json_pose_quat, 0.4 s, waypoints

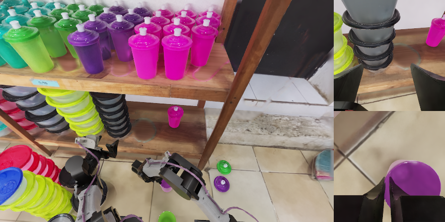R 263 36 -84, 46 -48 -75, -70 -72 4, 6. L 316 302 199, 98 -21 3, -21 -98 2, 87. Camera -55 33 849, 66 0 -75, 4 -100 3
{"right": {"position": [0.263, 0.036, -0.084], "rotation": [0.149, 0.868, -0.345, 0.324], "gripper": 0.006}, "left": {"position": [0.316, 0.302, 0.199], "rotation": [0.084, 0.693, -0.065, 0.713], "gripper": 0.087}}

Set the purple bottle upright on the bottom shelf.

{"right": {"position": [0.265, 0.035, -0.082], "gripper": 0.000}}
